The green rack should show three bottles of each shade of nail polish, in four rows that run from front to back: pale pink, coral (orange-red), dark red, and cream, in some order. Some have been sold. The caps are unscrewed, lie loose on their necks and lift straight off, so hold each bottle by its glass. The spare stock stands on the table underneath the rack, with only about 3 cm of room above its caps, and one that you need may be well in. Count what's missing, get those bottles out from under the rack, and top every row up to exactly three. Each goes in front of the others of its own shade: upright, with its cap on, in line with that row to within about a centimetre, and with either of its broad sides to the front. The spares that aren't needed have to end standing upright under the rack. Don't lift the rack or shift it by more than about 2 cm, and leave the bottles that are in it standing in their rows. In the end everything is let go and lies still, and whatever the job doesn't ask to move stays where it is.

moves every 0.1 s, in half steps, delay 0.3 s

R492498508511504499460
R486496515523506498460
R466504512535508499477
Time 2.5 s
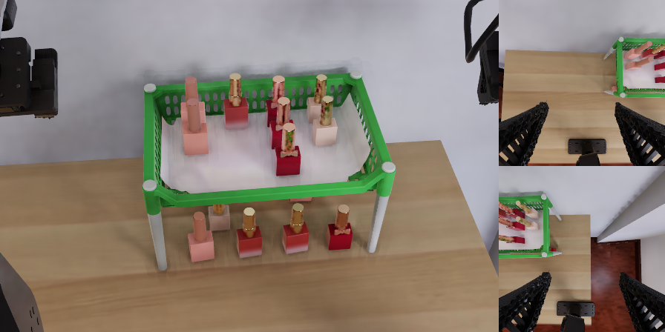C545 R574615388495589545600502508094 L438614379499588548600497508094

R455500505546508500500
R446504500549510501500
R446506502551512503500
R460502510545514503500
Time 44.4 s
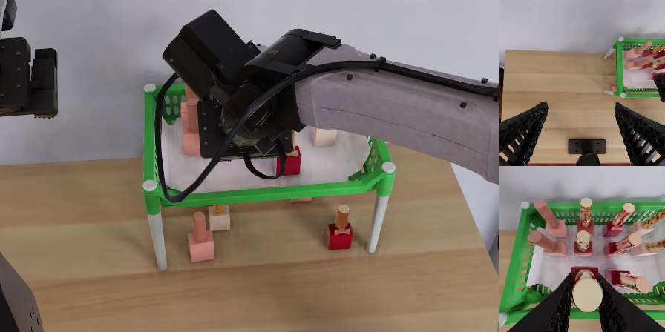C545 R498643400492578562599502510031 L438614379499588547600497508094

R488536505
R493530502498500499500
R497526497496500499500
R499526498
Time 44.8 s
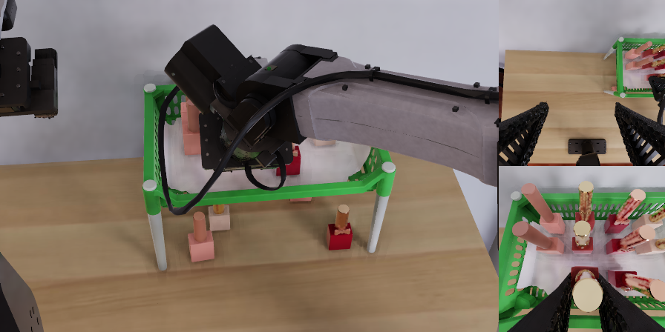C545 R498647400492578562599502510031 L438614379499588547600497508094

R499526498
R499524498
R497524497
R497524497
R496520499
R496514501
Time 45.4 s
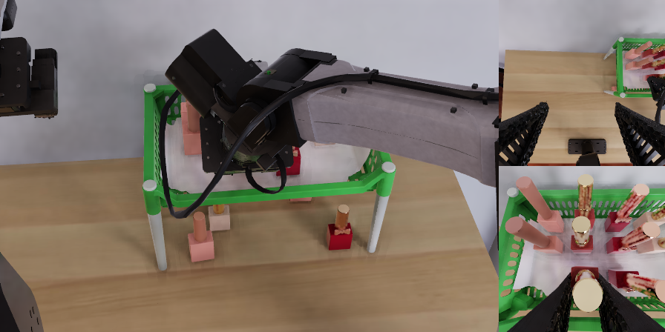C545 R498648400493578562599501510031 L438614379499588547600497508094

R493508502
R495508503
R498508501
R498504501
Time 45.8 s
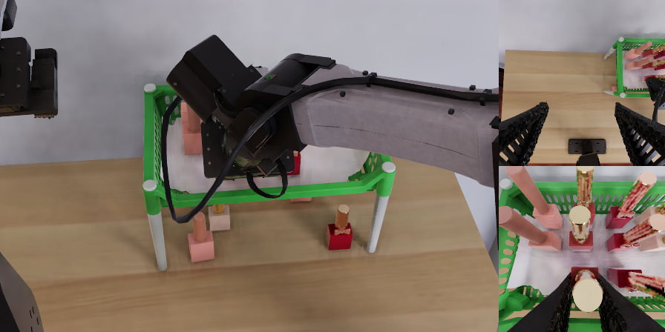C545 R498650399493579561599501511031 L438614379499588547600497508094

hold
hold
hold
R500500500498502499514
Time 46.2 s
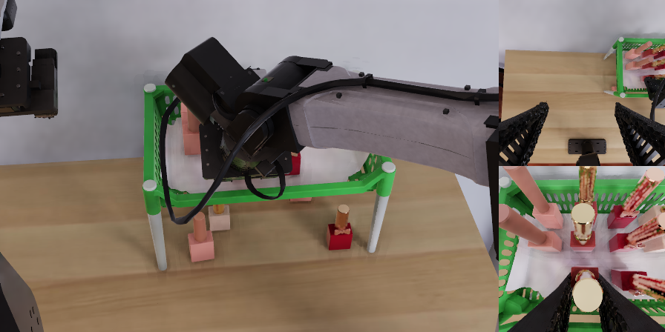C545 R498651400492579561599501511031 L438614379499588547600497508094

R500500500498502499514
R500500500498500499509
R500494500
R501492498
R501492498
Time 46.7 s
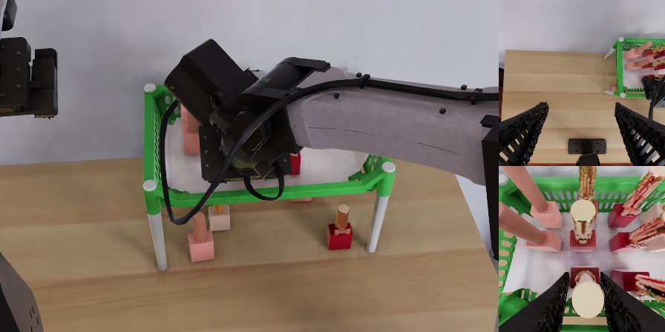C545 R498652400493579560600501510044 L438614379499588547600497508094

R500492500
R500492500
R502492499
R503494495
R504486491
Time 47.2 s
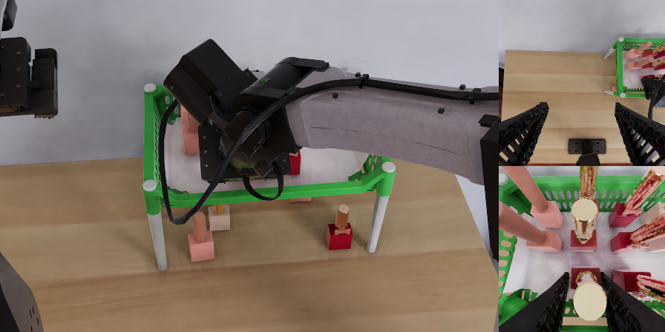C545 R497651400493579560599502510044 L438614379499588547600497508094

R506476487502500499500
R503462480
R505450474
R508432463508502502500
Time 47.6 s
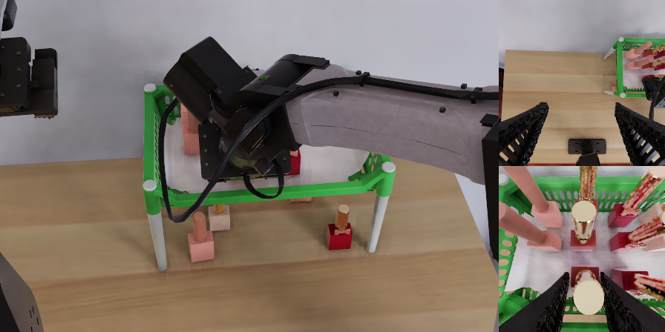C545 R498651399493580560599501510044 L438614379499588547600497508094

R510418453514502504500
R509412436527504507500
R508410430539508510500
R499438425546508514500
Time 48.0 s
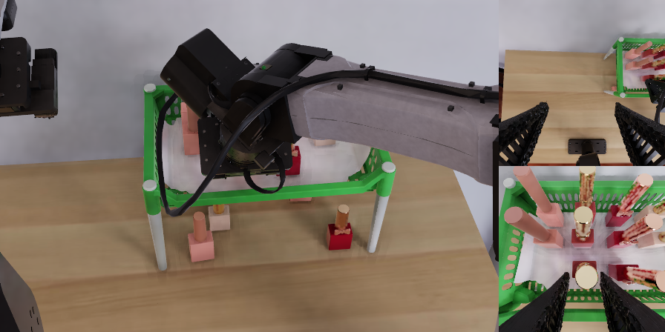C545 R498646396493580559599501511044 L438614379499588547600497508094

R494474430548508515500
R483512446547508517500
R474528458547508519500
R474538472542508519500
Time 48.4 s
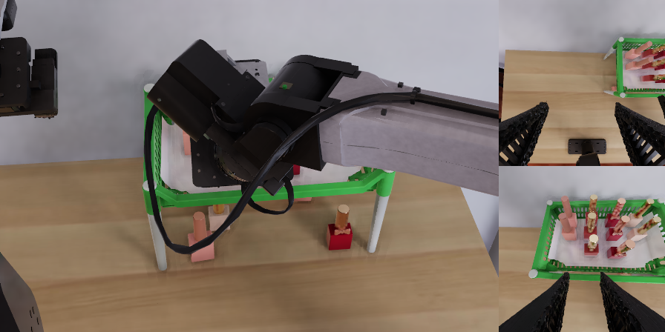C545 R496636384487571570599505513044 L438614379499588547600497508094

R476540481541506519500
R483524495532508519500
R484530498529506514500
R482542497530504510500
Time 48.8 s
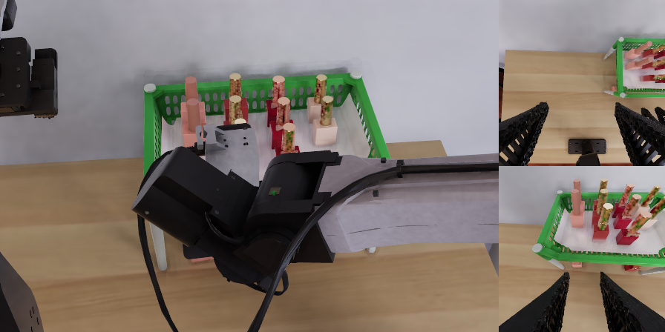C545 R492645375485559580599503517044 L438614379499588547600497508094

R486560492530504506500
R487566493528502503500
R489554495529504508500
R490546497528504510500
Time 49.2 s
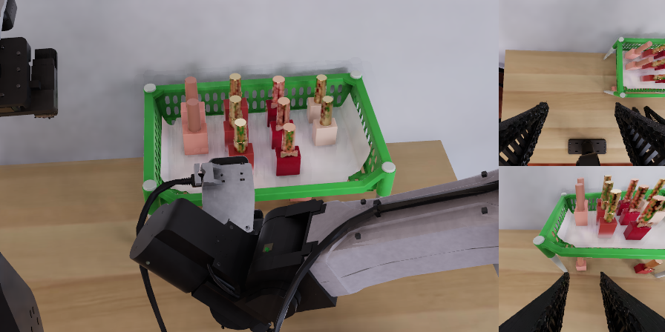C545 R490652373482549585598506517044 L438614379499588547600497508094

R491544496528504510500
R493544496527504507500
R499542504526504505500
R501538513522504504500
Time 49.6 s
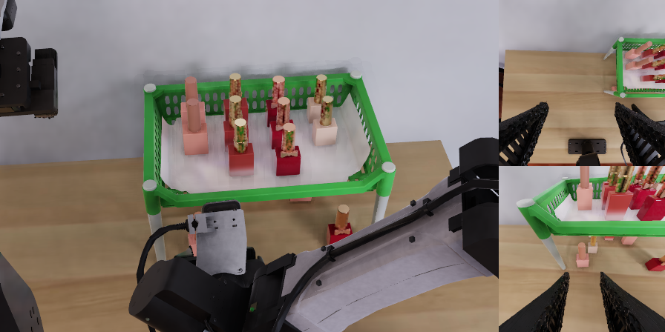C545 R487665372482540590598505517044 L438614379499588547600497508094

R492534523517500505500
R483528526513496506500
R490518522509496504500
R495514526507496504500
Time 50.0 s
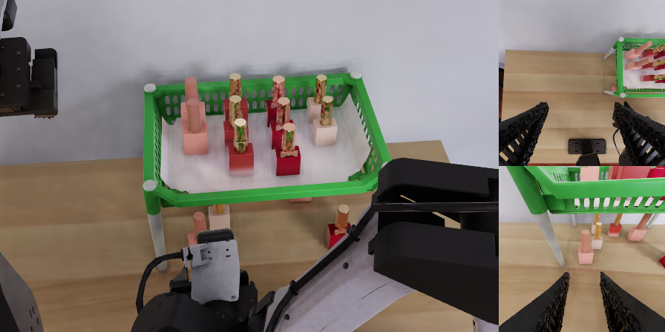C545 R485673373481535592598504518044 L438614379499588547600497508094

R496510524506496502500
R499516527
R501516521
R505512514502498499500
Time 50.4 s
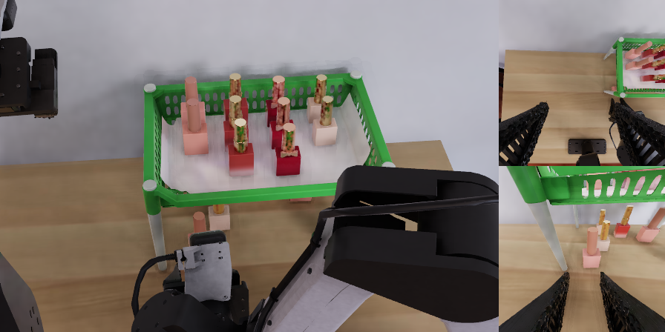C545 R483676377480531593598505520044 L438614379499588547600497508094

R506510508501500498500
R511512505501500496500
R513516506
R517520507500502494500
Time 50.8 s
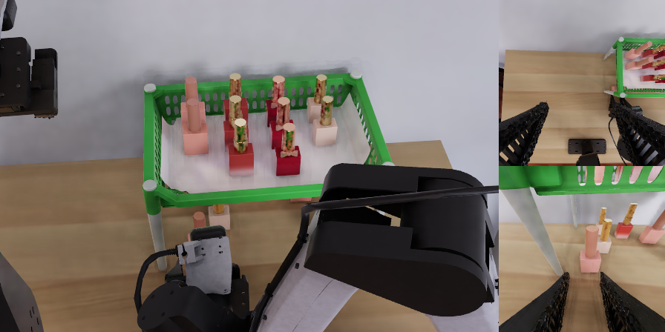C545 R483678380480531593598504520044 L438614379499588547600497508094

R515518504502502494500
R514514502
R511512499
R511510499
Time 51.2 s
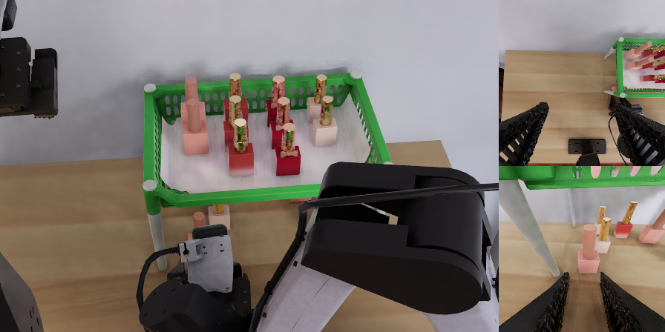C545 R484679381481532593598503519044 L438614379499588547600497508094

R511508499
R511508499
R511506499
R511506499
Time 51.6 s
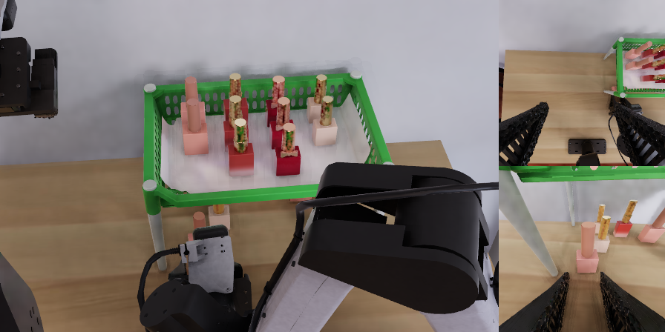C545 R484680382481532593598502519044 L438614379499588547600497508094

R509504498
R506502500
R504500501
R504498501
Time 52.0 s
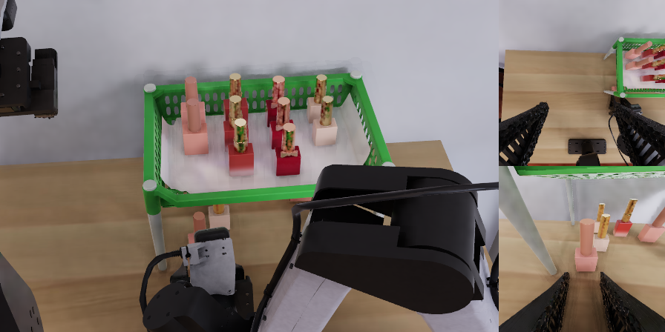C545 R485681381481532593598502519044 L438614379499588547600497508094

R504498501
R504500501
hold
hold
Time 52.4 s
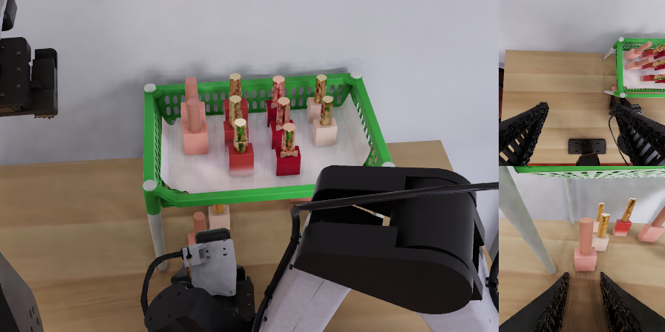C545 R485681381481531593598501519044 L438614379499588547600497508094

hold
R497508510493498494509
R495518517488494491509
R495518517488494491505
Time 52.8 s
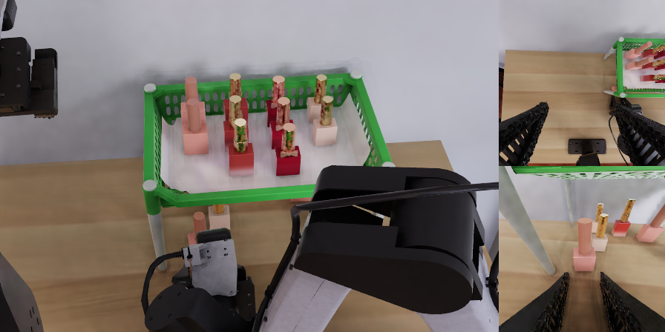C545 R485681381482531593598501519044 L438614379499588547600497508094

R483510516491492496500
R474502514494492500500
R469498515495492503500
R469494517497492505500
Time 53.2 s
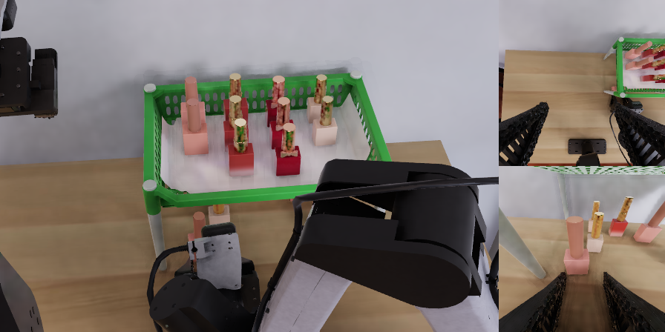C545 R487682384484533593599499517052 L438614379499588547600497508094

R469492517498492506500
R471492517498494506500
R473492518498496508500
R475492516498496508500
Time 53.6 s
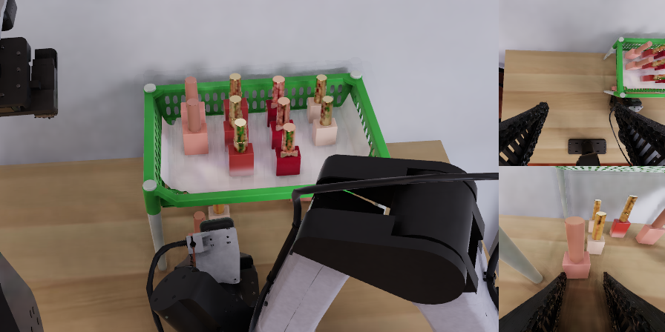C545 R487683386484534593598498518052 L438614379499588547600497508094

R474492512498496508500
R473492507498494508500
R472492505498494508500
R472492503498494508500
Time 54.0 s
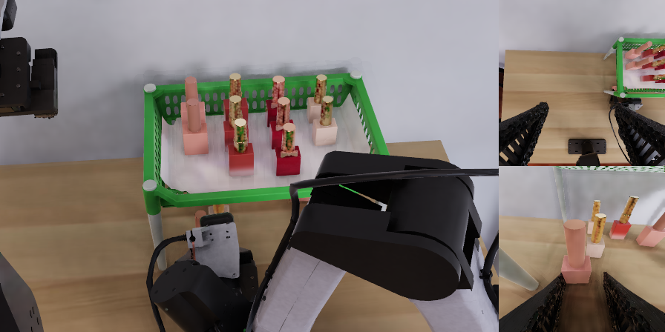C545 R487683388485534593599498516052 L438614379499588547600497508094

R472492503498494508500
R472492503498494508500
R479492503498494506500
R487496501499496504500
R494500500
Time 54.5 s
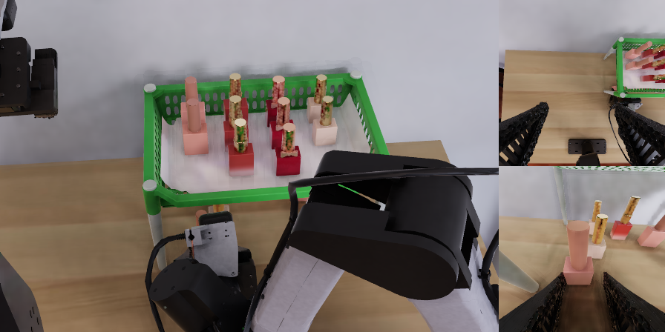C545 R486682389485534593599499517052 L438614379499588547600497508094

R496498501
hold
hold
hold
